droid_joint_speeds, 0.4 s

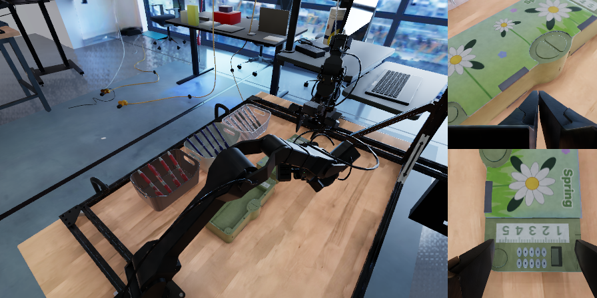R joints 15 43 22 -41 10 16, -17 -269 79, 5 50 -87, 100 -9 0, 59. L joints -20 137 102 -26 -45 -52, -81 -91 65, 54 -58 -61, -73 -68 0, 0. Camera -258 517 629, 49 -59 -64, -77 -63 0

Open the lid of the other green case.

[-0.01, 0.01, -0.06, 0.07, -0.01, 0.01, 0.25, 0.01, 0.03, -0.03, 0.07, 0.01, 0.01, 1.00]
